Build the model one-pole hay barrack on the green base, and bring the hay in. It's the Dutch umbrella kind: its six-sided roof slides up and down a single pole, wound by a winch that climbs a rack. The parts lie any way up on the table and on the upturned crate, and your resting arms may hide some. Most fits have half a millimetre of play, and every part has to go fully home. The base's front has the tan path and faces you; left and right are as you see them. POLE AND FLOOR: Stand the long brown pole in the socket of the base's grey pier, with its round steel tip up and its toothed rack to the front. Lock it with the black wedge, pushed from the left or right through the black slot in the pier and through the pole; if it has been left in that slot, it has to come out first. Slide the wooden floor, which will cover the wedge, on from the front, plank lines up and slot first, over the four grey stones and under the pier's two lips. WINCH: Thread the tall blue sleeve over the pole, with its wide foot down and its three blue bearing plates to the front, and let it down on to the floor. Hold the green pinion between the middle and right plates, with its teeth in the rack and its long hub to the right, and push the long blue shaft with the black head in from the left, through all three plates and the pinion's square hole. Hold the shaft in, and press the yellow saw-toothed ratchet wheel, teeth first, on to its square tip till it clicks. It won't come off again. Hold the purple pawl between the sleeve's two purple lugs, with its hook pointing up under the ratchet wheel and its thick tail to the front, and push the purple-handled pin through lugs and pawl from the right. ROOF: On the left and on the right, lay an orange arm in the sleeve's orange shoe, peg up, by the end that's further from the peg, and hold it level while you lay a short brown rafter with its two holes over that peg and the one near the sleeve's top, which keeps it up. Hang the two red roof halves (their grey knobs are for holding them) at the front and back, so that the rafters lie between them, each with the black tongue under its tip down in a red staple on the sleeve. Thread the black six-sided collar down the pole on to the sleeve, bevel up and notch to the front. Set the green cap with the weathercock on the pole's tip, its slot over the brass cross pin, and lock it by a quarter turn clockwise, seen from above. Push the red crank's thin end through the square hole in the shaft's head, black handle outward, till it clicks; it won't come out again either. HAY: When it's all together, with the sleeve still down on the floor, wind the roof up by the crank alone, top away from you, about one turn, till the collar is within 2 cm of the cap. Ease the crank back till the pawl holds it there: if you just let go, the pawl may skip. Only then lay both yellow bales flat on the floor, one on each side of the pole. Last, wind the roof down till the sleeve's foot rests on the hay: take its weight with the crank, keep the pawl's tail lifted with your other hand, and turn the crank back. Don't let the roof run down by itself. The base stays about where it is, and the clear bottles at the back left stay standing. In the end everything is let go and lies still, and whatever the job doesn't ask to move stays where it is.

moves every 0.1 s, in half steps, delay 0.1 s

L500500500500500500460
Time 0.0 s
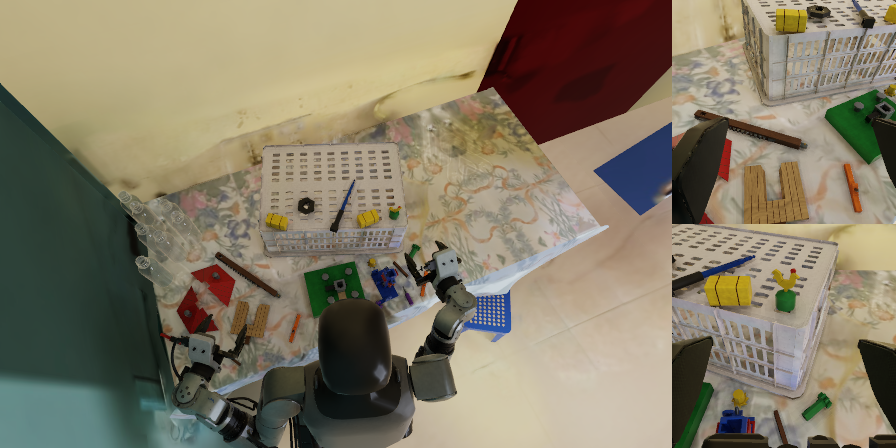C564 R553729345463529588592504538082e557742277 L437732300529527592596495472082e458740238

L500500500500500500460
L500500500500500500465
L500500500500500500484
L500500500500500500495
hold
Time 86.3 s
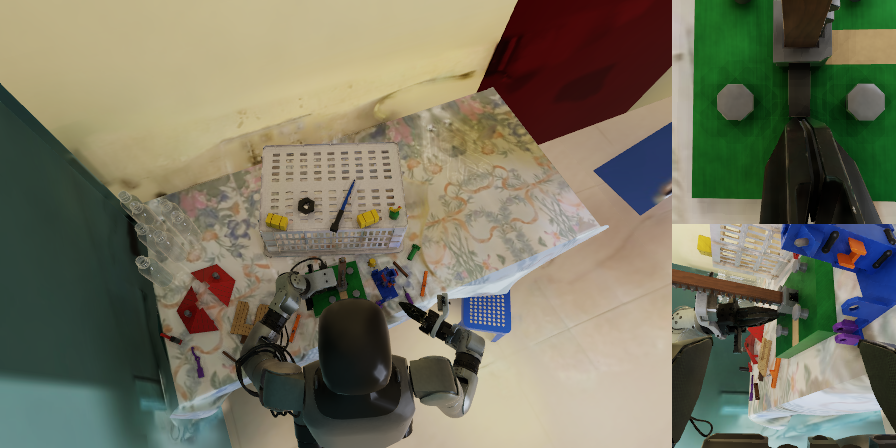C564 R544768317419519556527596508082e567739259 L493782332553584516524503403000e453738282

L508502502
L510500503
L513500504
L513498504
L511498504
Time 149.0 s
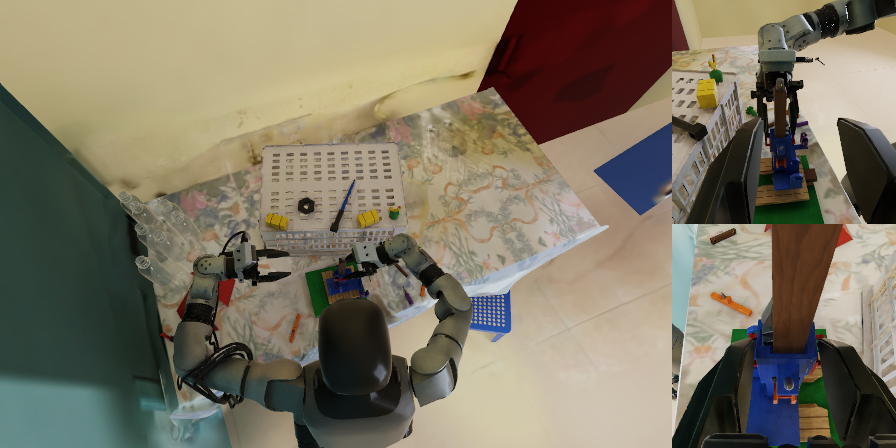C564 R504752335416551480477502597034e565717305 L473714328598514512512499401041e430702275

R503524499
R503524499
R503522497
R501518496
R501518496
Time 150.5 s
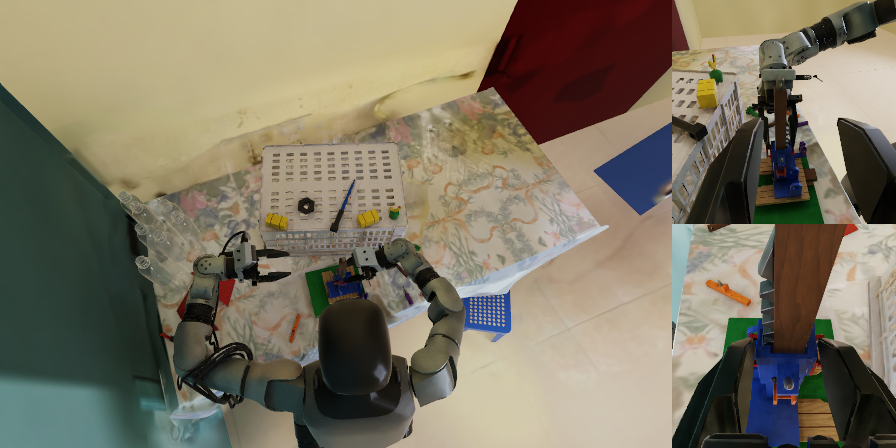C564 R504757335416550479476501597034e562720304 L473714328598514512512499401041e430702275

R504506495
R504506495
R504506495
R503508497
R503508497
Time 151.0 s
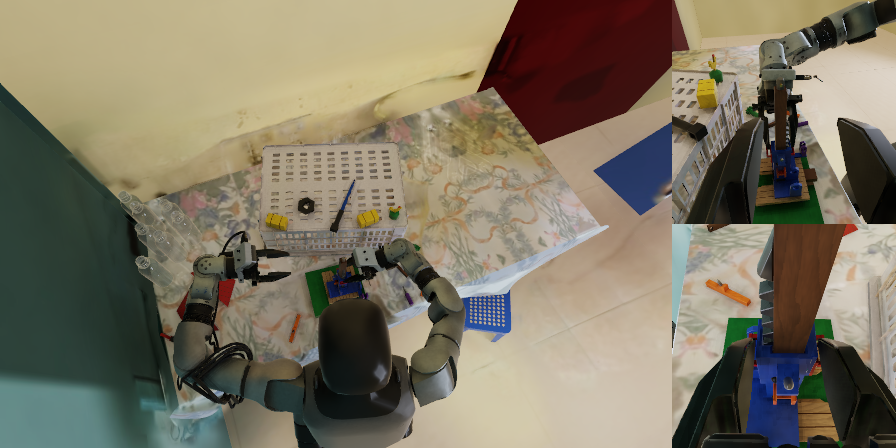C564 R504757335416550479476501597034e562720304 L473714328598514512512499401041e430702275

R503508497
R501506496
R503506497
R501506496
R503506497
R503506497
R501506496499502497519
R503506497499502497519
R501506496499500497516
R501504496
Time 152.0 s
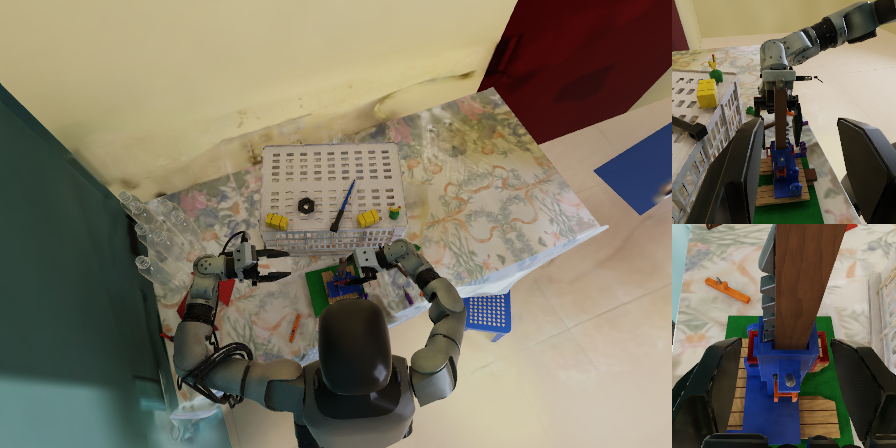C564 R504758335416551480477501597051e562720304 L473714328598514512512499401041e430702275

R501504496
hold
hold
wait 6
R502490501 L508508500501504504500
R506480502 L515518498500508508500
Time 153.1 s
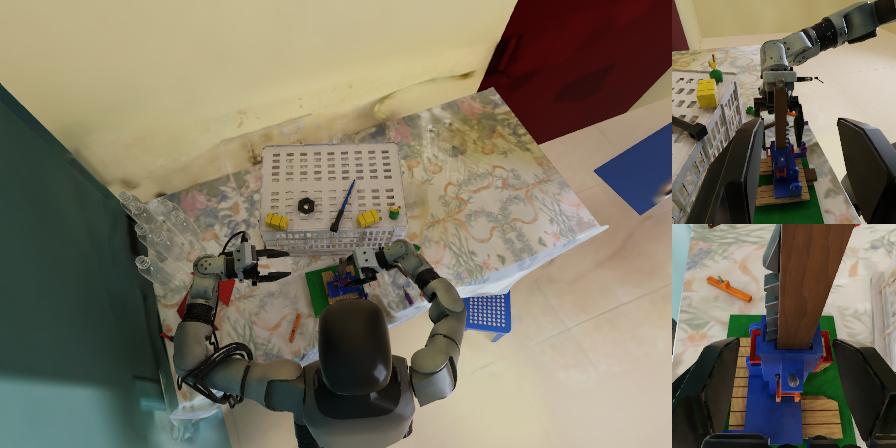C564 R504758335417552479477501597052e563719304 L474714328598514512512500401041e430702275

R506470502 L521526498498512512500
R499474504 L515522498497508510500
R499474504498502506500 L515522500499506510500
R502474507498504506500 L514524502498506512500
R504470508498506508500 L520528502500510515500
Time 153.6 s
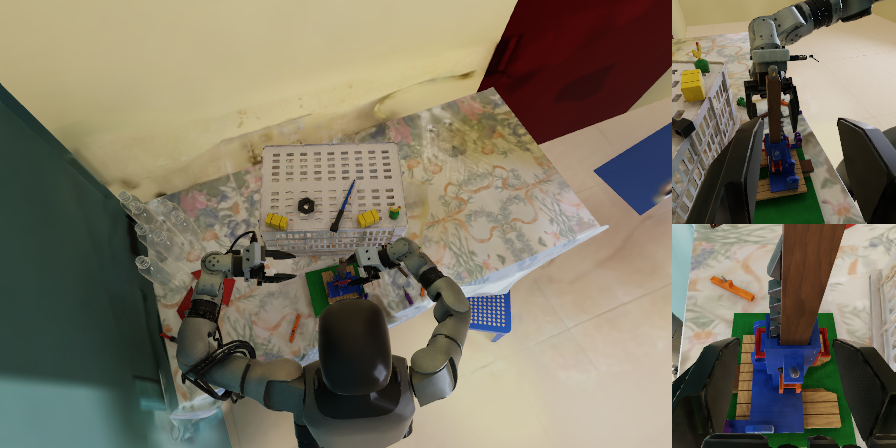C564 R506755335417552480478503597052e565718304 L477719328598521505505500400041e431704278

R506472508498506506500 L520532502500510515500
R506472508498506508500 L520532502499510516500
R505480506498504506500 L514524502498506512500
R505486506498506508500 L513522506500504513500
R506490506496508507500 L514526509502504515500
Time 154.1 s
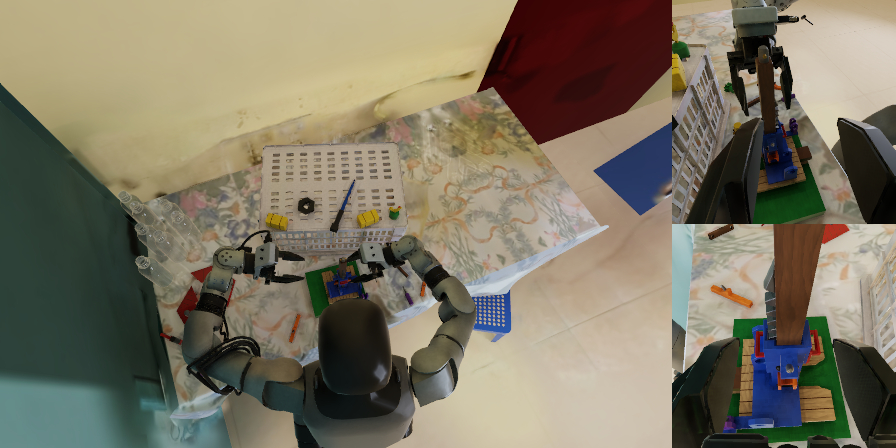C564 R508752336416550482481504598052e567717303 L481724328595530499499500400041e432705282

R508492509496510507500 L517528512503504518500
R508492509496510507500 L517530512501504517500
R510492509498510508500 L517530512501504517500
R506490508498508508500 L514524509502504513500
R507492511498510508500 L512522514504502514500
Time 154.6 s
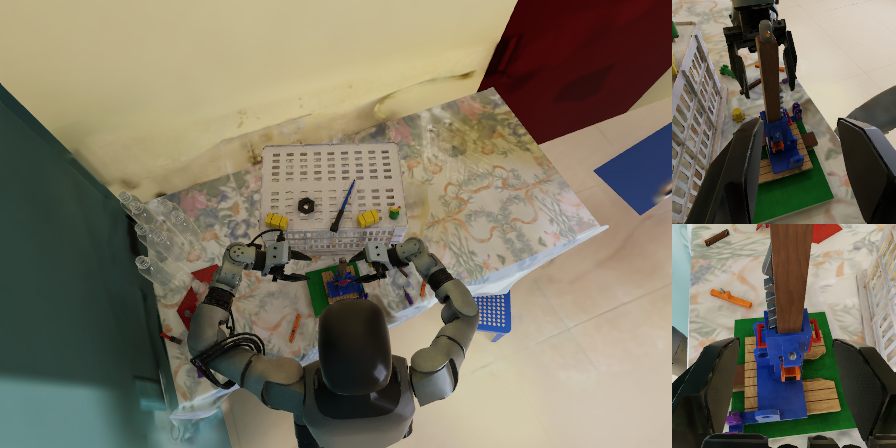C564 R510752336414548484486507599052e569717302 L485730330591541496495501400041e434707285

R507492511498512508500 L513522519504500514500
R511494512496514507500 L516522522505498516500
R512492510495512509500 L516522522505498518500
R512494510495512509500 L516522522505498518500
R511494512498512508500 L513518519504500514500
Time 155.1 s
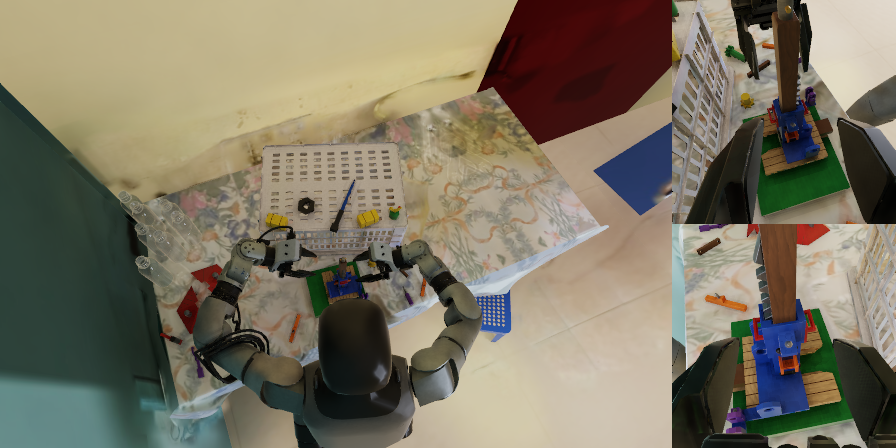C564 R513753337411544489493511599052e571718300 L488734334586551499496504400041e436707289

R512494514498514508484 L511516520504496514500
R514494515497516510484 L513512527507492513500
R517494514495516509490 L514512529506492514500
R518494516495518509500 L516512530506492514500
R518494516495518509500 L513512531508492515500
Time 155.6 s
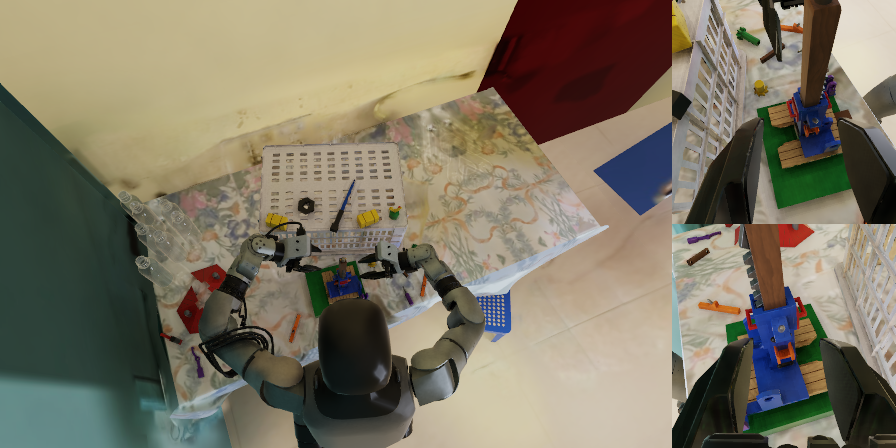C564 R516753338409541496502514599036e572719298 L491737339581558504500507400042e439707292

R513494512496514507500 L509510526507492511500
R515494513496514507500 L509506526505490510500
R517496514495518509500 L510502530506488508500
R521498515495520511500 L513500533507486511500
R520496517495520509500 L512500535507484511500
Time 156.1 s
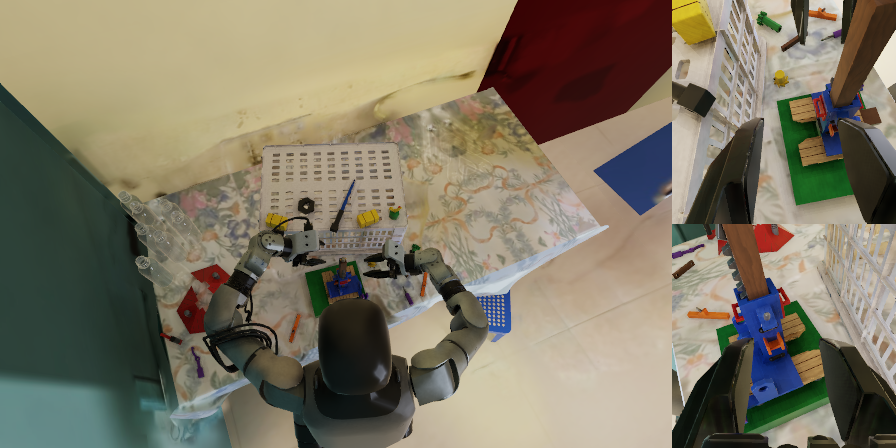C564 R519755340407537505513519597036e574720295 L493739345576563513508511401042e441707295

R518494516495518509500 L511500533507486511500
R522496517495522509500 L509498532506484508500
R524498518493524508500 L508494534506482506500
R526498518493524508500 L510492535506478506500
R524496518495522509500 L511492533506480506500
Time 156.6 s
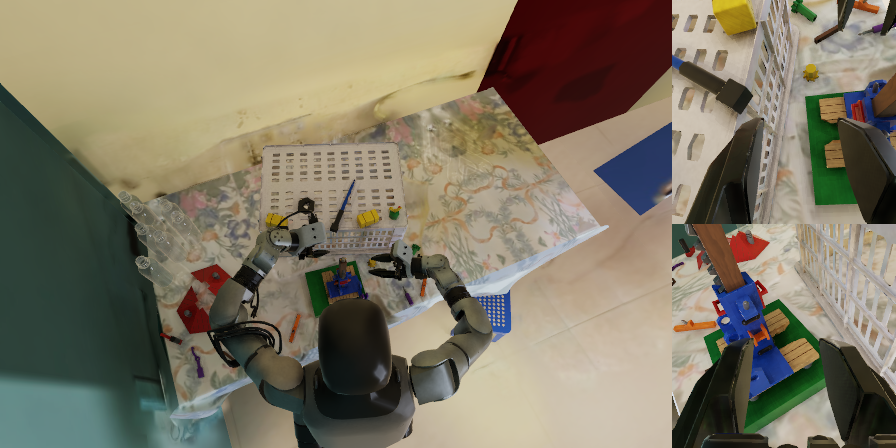C564 R524756342408534517526525593036e576721292 L494740353569567527522516404042e444706298

R526498518493526508500 L511488531505478504500
R529500522493528510500 L513486531506476502500
R531500520491530510500 L513482533504474499500
R522498517496522507500 L512482523504484499500
R522500515494522506500 L509482519503482499500
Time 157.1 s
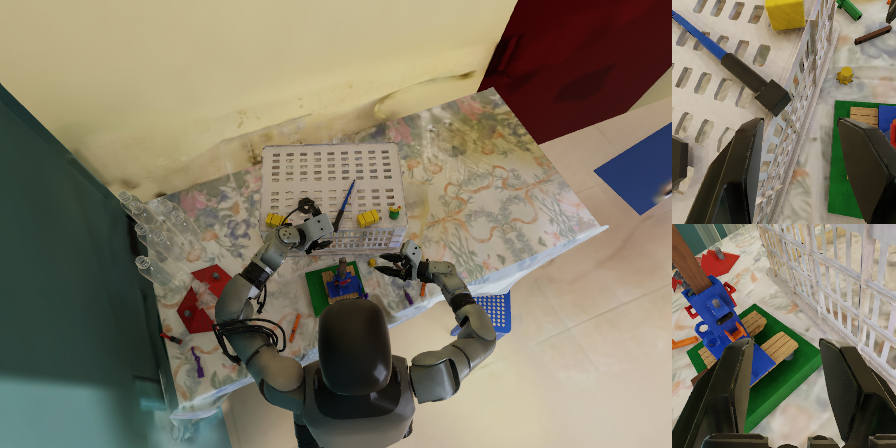C564 R529758345411532532542532585036e578722289 L496739359562568539538518409042e446706300

R524500518493524508500 L506482521503478499500
R530504518491530508500 L510480522503474497500
R522500515494522506500 L510482516503484497500
R522500515494522505500 L509482513503484497500
R528502519494524506500 L509484513501480496500
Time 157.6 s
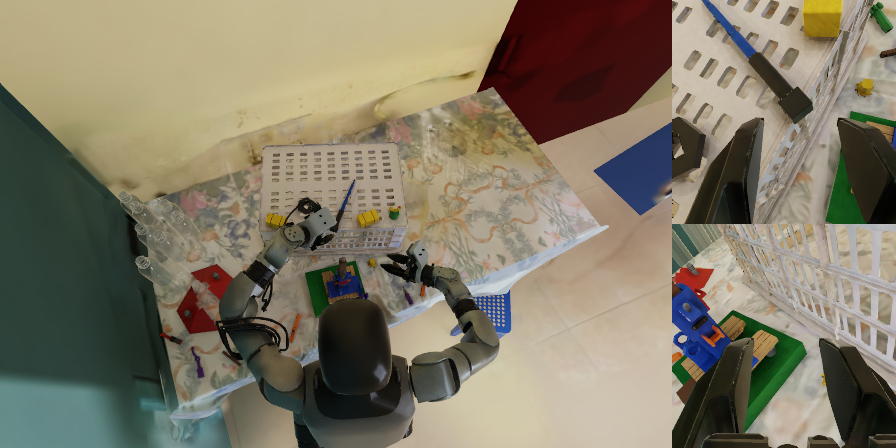C564 R534759347416531544553538576036e579722286 L495739362555568549553517417042e448706301

R532508518491528508500 L509482513499474496500
R524502516494522505500 L508486507501484496500e506490506
R525506514492522504500 L507488504499484496500
R525508514490526505500 L510490503499480496500
R533510516490530505500 L510492503495476494500
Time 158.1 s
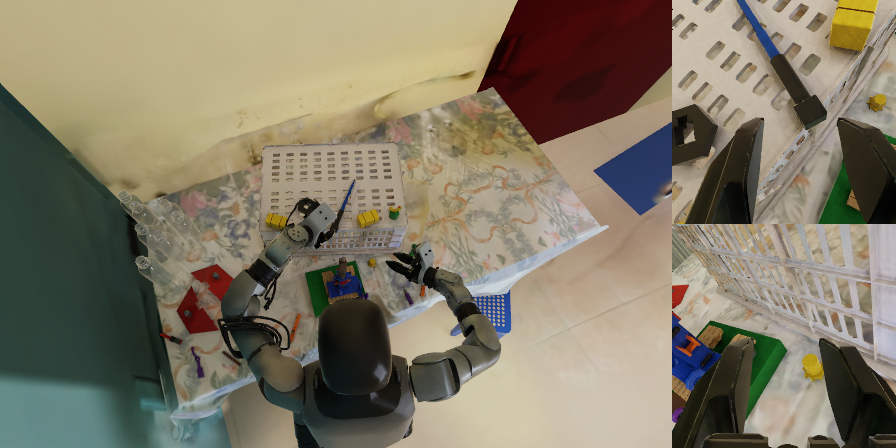C564 R539762350424533556564544563036e580723284 L495738364547568557567514427042e449706302

R522504511494520505500 L510488503499484496500
R522506511492520504500 L506492500497484495500
R524510512491526503500 L505494497495480494500
R529514513488530505500 L508494494494476494500
R529514513488530505500 L507494492494476494500
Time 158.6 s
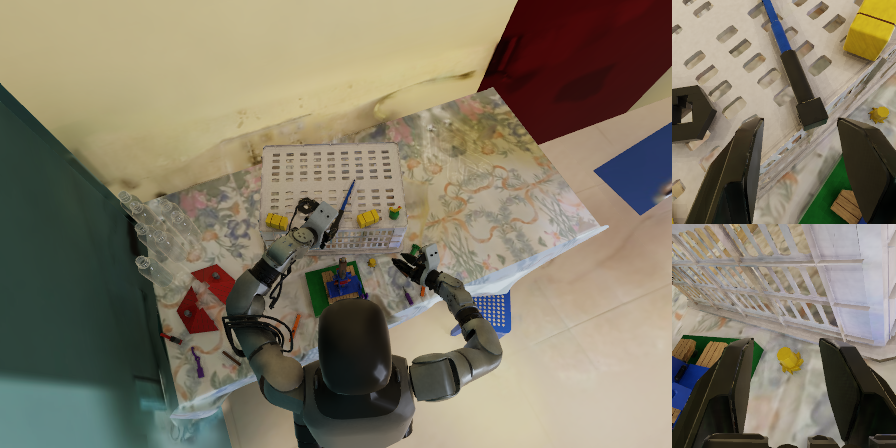C564 R544765352434537566574548547036e581724282 L495738364539569561579509440042e451708303

R529516513488532505500 L507496490494476494500
R528516511487530502500 L508496488494478494500
R528516511487530502500 L510496486494480494500
R528518511485530502500 L509496486495482494500
R527520508485530502500 L510496486495484494500
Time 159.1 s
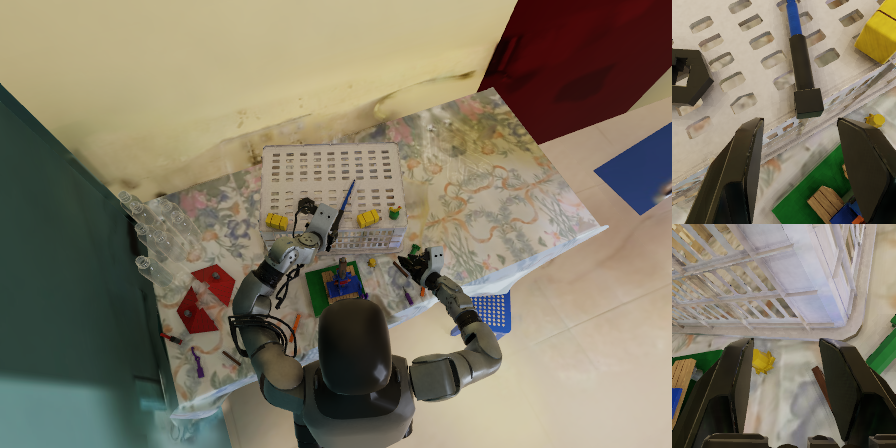C564 R550769354450544575582552525036e580725280 L495739362529572563590503456042e453712303

R523520507485528500500 L512494487497488495500
R522518505487528500500 L512492489497490495500
R522518505487526500500 L511492491499492497500
R518514503489520501500 L511492493499494497500e518520502
R516512503490520499500 L512494495e520520502
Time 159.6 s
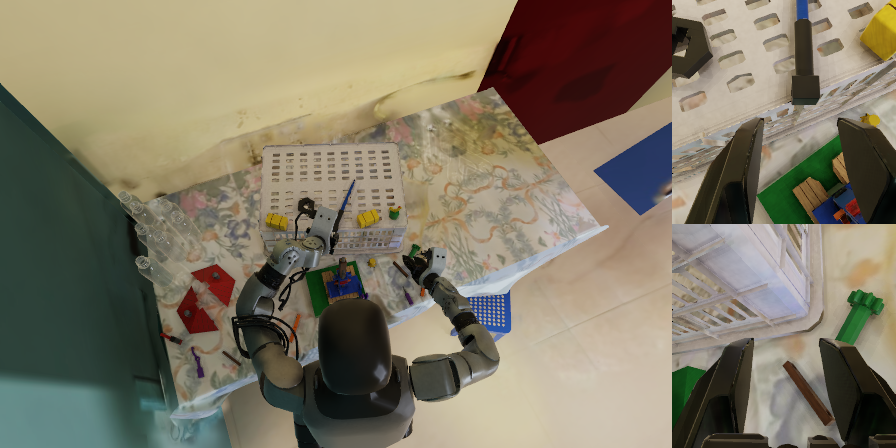C564 R554774355464552578585552504036e580726280 L495740359524574563594500465042e455714303

R515510505490520499500 L507492498
R513510504492518500500 L496490505
R512510502492516500500 L503492503
R511508504492516500500 L503494503
R509506505492516498500 L506494502e512510502
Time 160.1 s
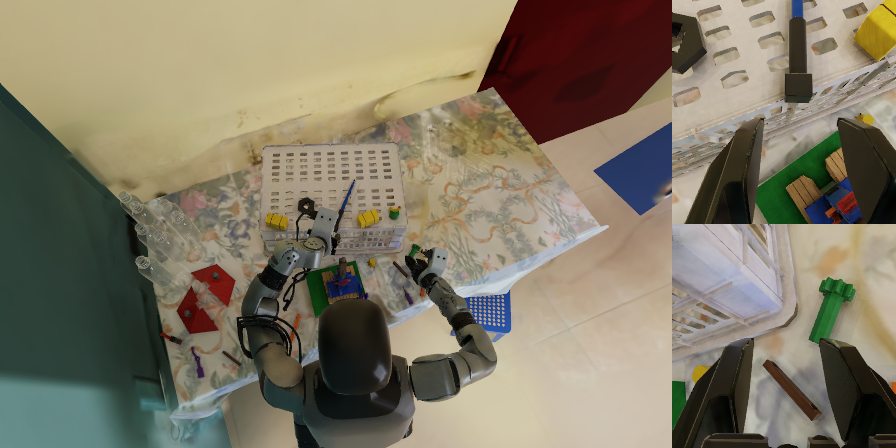C564 R557777355475559577586550489036e579727280 L496740359525574563594498465042e457717303

R507506504492516500500 L506494502e514510502
R507506504492514500500 L503494503
R508506502492514500500 L499492504
R508506502492514498500 L506494502
R508506502492514498500 L506494500
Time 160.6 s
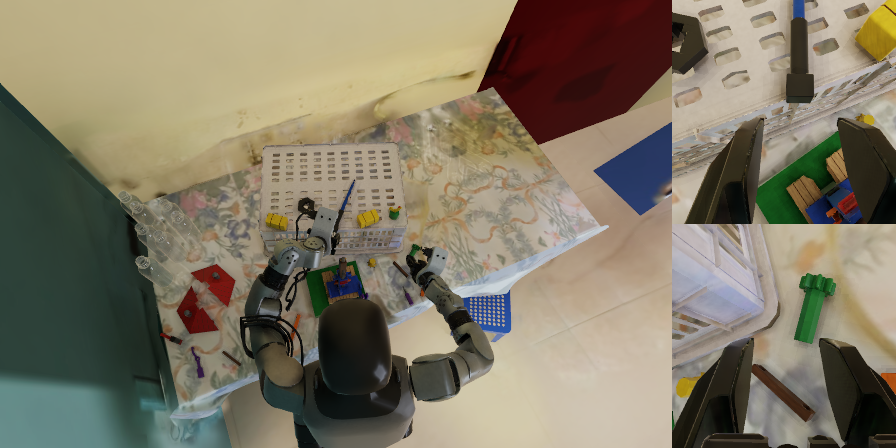C564 R558779355485564575586547477036e577728281 L496739359525574563594498465042e458718303

R505504504492516498500 L506494500
R505506504490518497500 L506494500
R506506502489520496500 L508494500
R508504502490518497500 L508494500
R508504502489518496500 L508494500
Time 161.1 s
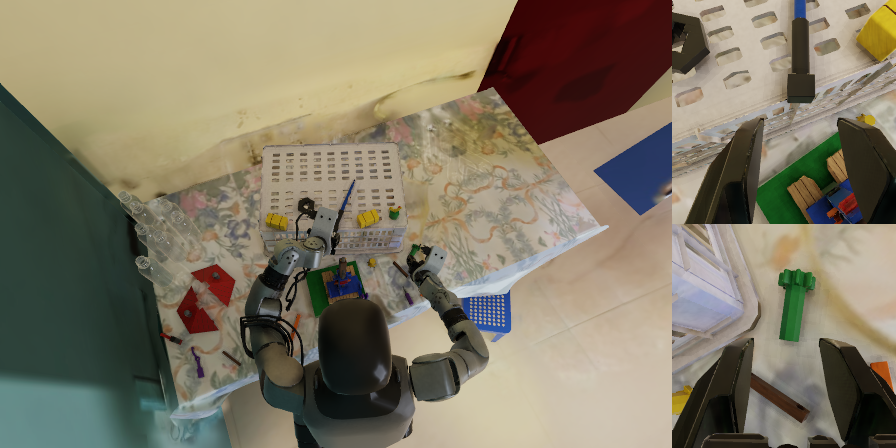C564 R559781356496571571584541464036e575729283 L496739359524574563594498465042e458718303

R505502504489518496500 L506494500
R504502501492512498500 L508494500
R504502499496506499500 L506494502
L506494502
L504494501
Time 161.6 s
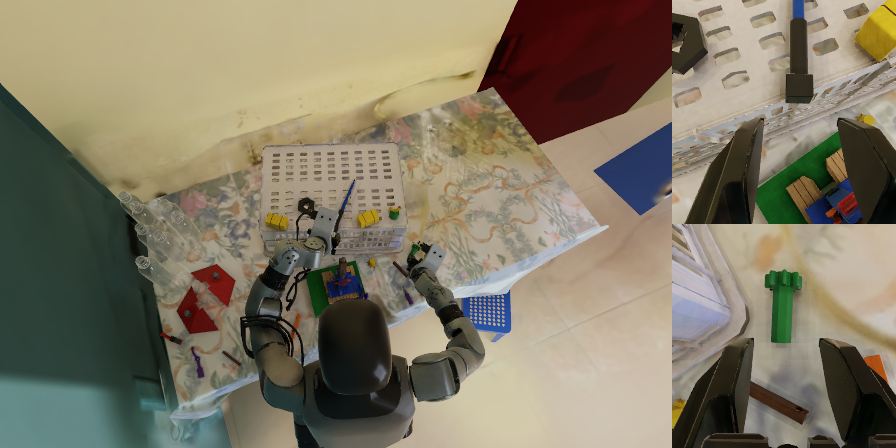C564 R560781356503574567582537456036e574730284 L496739359525574563594498465042e458718303

L504494501
L504494501
L504494501
L504494501
L506494502
L504494501
L504494501
L504494501
L504494501
L504494501
L504496501
L504494501
L504494501
L504494501
L507498504e502500501
L510510514e508502502
L513522525503500499500e513504504
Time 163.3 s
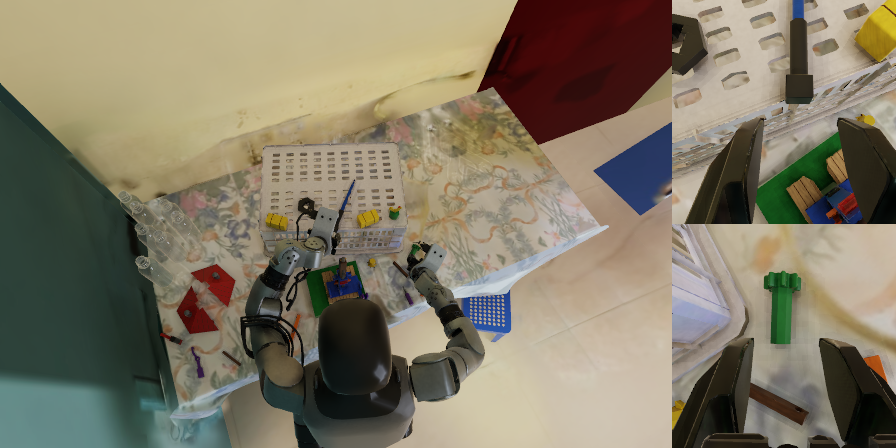C564 R560781356503574567581537456036e574730284 L497740360525573563594498465042e459718304

L515532534504498499500e518506503
L514534536506500500500e520508504
L511532533506502502500e518508503
L506524523505502504500e514504502
L500514513e506502502
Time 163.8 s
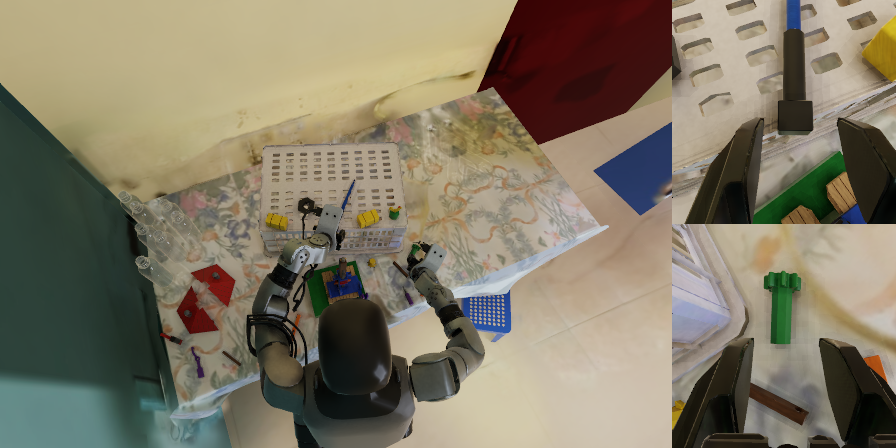C564 R560781356503574567581537456036e574730284 L499747366526572564594498465042e462719304

L503504505
hold
hold
hold
hold
hold
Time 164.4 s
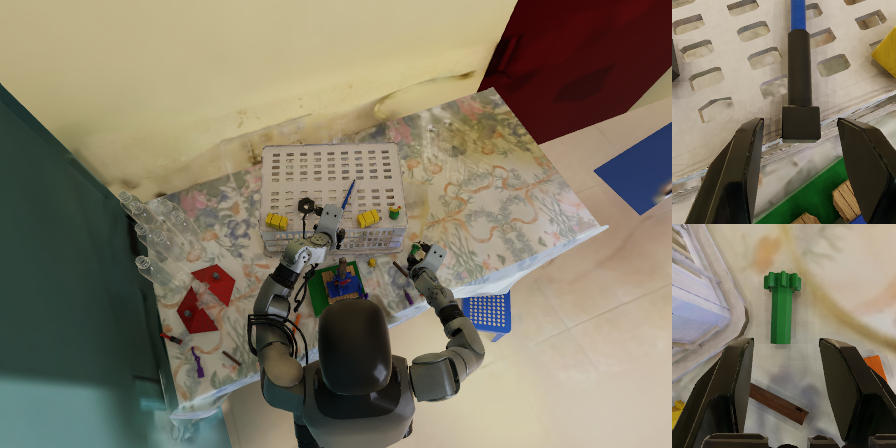C564 R560781356503574567581537456036e574730284 L499748366526572565593499465042e462720304

L502498501500500500460
L502498501500500500460
L500498500500500500474
L500498500500502500482
L500498500500502500482
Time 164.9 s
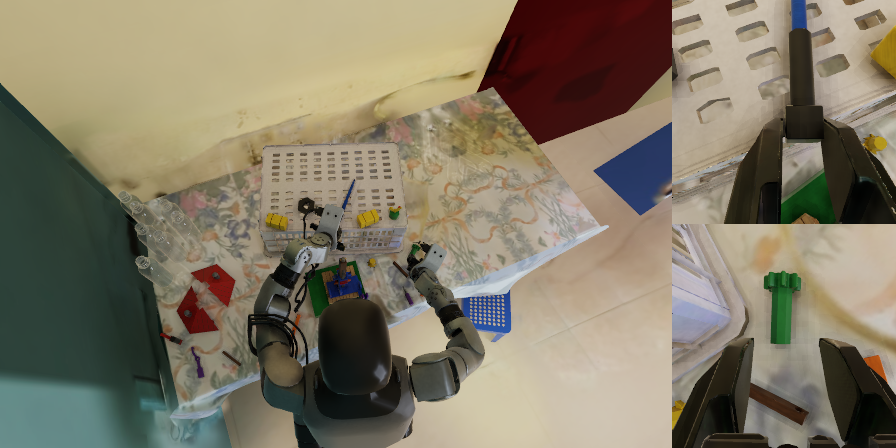C564 R560781356503574567581537456036e574730284 L500748366526571565593499464020e462720304

L500498500500500500482
hold
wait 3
R499502502e497502501
R501510511500502500500e491502510
R504518520501504503500e483504520
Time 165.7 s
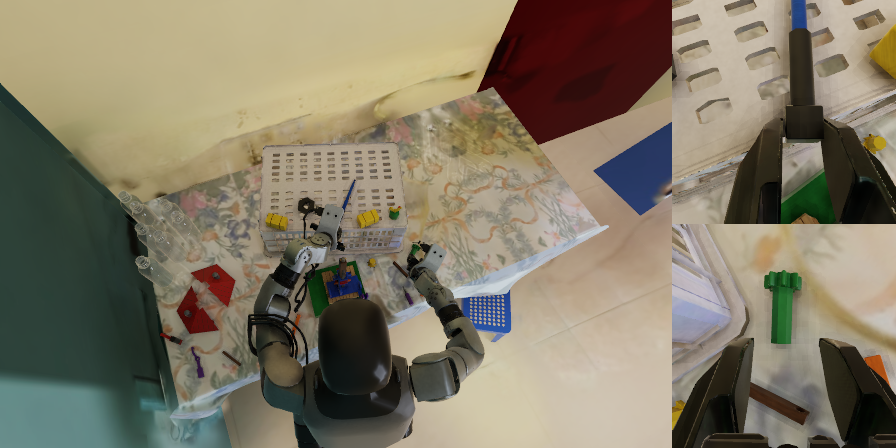C564 R560781357502574567581538455036e573730285 L500748366526571565593499464020e462720304

R507528525e475502526
R507534525500502500500e472502531
R507536523e469500532
R507532519497502497500e470498530
R507528511e474498523
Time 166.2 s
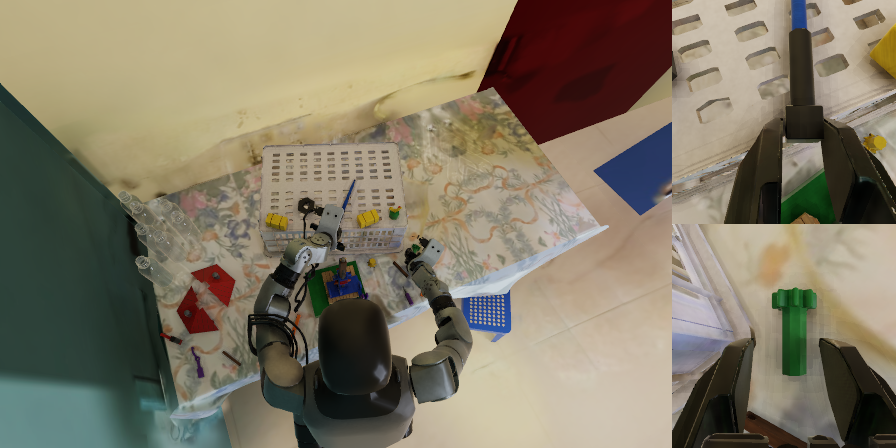C564 R559787363502573568578541453036e567730291 L500748366526572565593499464020e462720304

R507520504e483498516
R504512499e494498506
R503508499
R499508496
R500506494
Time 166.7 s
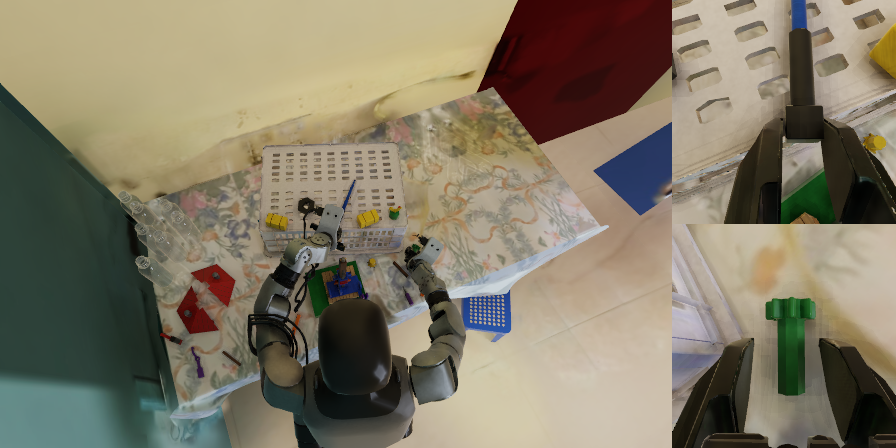C564 R560788365503573568578541453035e565730294 L500748366526572565593499464020e462720304

R498506493
R498506493
R500506494
R500506494
R500506494
R500506494
R499506496
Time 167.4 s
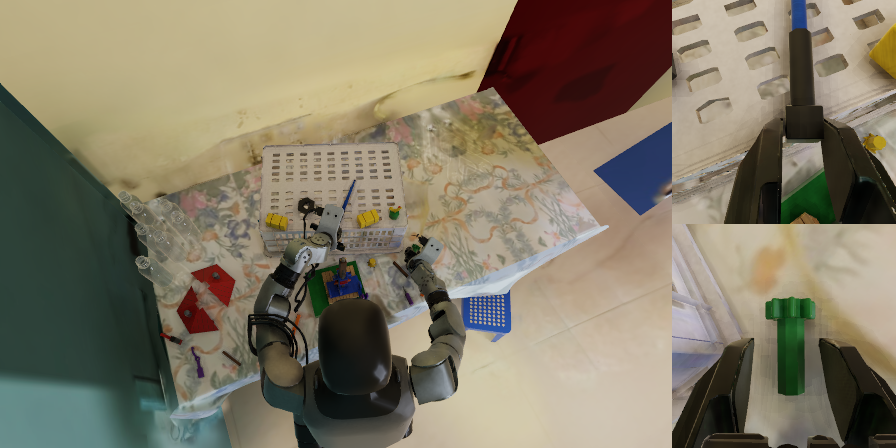C564 R560788365503573568579540453035e565730294 L500748366526572565593499464020e462720304

R499506496
R501506496
R501506496
R501506496
R499506496
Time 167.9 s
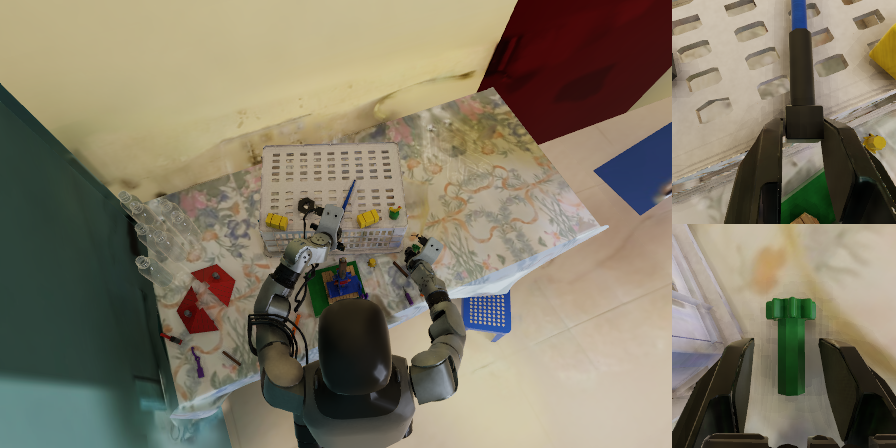C564 R560788365503573568579540453035e565730294 L500748366526572565593499464020e462720304

R499506496498500499465
R499506496498500499465
R498500499499500502480
R499498502500500500487
R499498502500500500487
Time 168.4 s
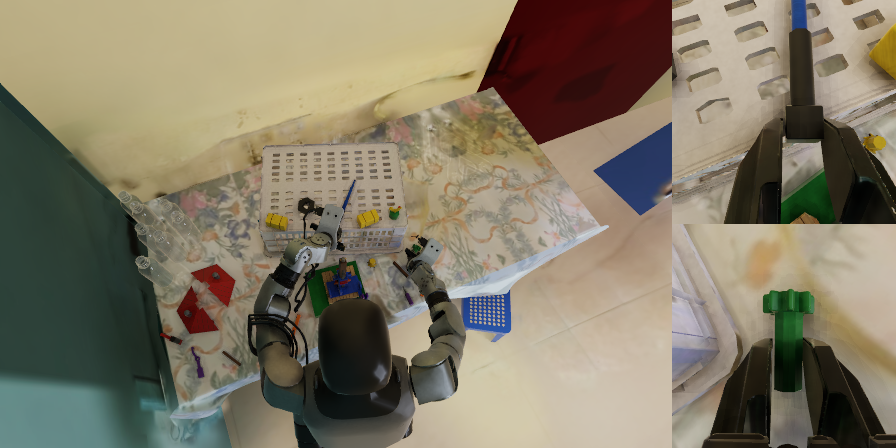C564 R560789364503574567579539453015e565730293 L500748366526572565593499464020e462719304

R500500500500500500487
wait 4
R500486500 L500488500
R500474500 L500476500
R497464503 L498470499
R496462507 L499476497
R501470503507494498490 L487482500503504505490
R504478499508490494490 L478484504508506509490
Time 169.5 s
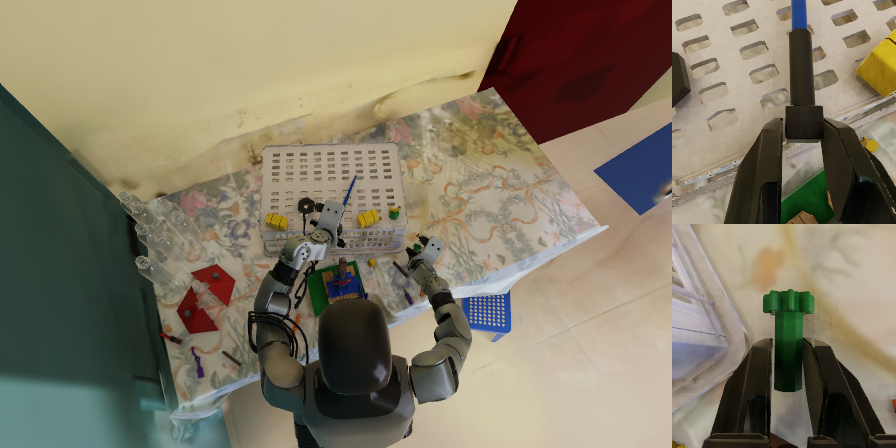C564 R560785363503575566580538454015e568729291 L499742367526571565593499464020e462717305

R508480496511488491490 L473482506511508512490
R506480495511486491490 L477482506511510512490
R504482501509490492490 L484490503508506509490
R501482503509490492490 L482494503507506511490
R503486499509490490490 L476494503509506511490
